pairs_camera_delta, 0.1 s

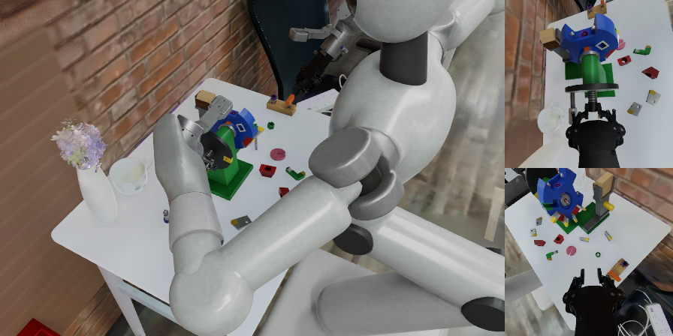R 145 -242 1357, -57 75 34, -37 -61 71, 31. L -130 -19 1145, 6 15 99, 86 50 -13, 22. Camera 983, 0 -68 -73

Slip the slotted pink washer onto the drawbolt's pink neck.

R: position x=+0 y=+0 z=+0 grip=+1 | L: position x=+4 y=-5 z=+4 rotation rx=+0.3 ry=+0.1 rz=+0.2 grip=-22
